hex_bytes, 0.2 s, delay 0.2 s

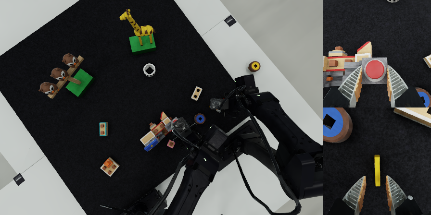R 273 790 48, -27 96 -2, 5 4 100, 29. L 64 692 -29, -40 75 52, 79 0 61, 30. Camera 833, 0 100 6, 100 0 0

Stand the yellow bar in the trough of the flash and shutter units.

800800800800800800B0C81A8048047F87F57F3E43
